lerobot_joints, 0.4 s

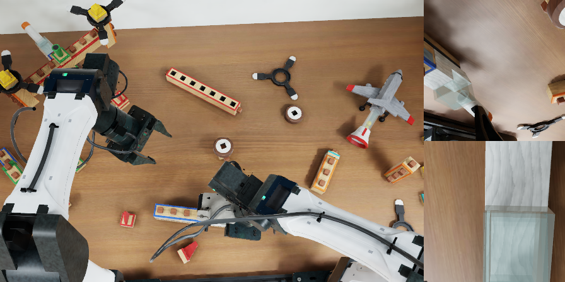R joints 51 83 50 -47 -7 -29, 153 -24 96, 1 22 -98, 99 -15 -2, 55. L joints -6 98 87 -83 32 -55, 290 131 209, -12 -53 -84, 80 -55 24, 55. Camera 30 27 893, 36 -1 -93, -5 -100 -1
{"right_j1.pos": 51.4, "right_j2.pos": 82.6, "right_j3.pos": 50.2, "right_j4.pos": -47.0, "right_j5.pos": -6.5, "right_j6.pos": -28.6, "right_grip.pos": 58, "left_j1.pos": -5.8, "left_j2.pos": 98.4, "left_j3.pos": 87.2, "left_j4.pos": -83.1, "left_j5.pos": 32.2, "left_j6.pos": -55.4, "left_grip.pos": 57}

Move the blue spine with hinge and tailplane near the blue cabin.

{"right_j1.pos": 50.9, "right_j2.pos": 81.9, "right_j3.pos": 51.7, "right_j4.pos": -47.7, "right_j5.pos": -6.7, "right_j6.pos": -29.4, "right_grip.pos": 58, "left_j1.pos": -5.8, "left_j2.pos": 98.4, "left_j3.pos": 87.2, "left_j4.pos": -83.1, "left_j5.pos": 32.2, "left_j6.pos": -55.4, "left_grip.pos": 58}
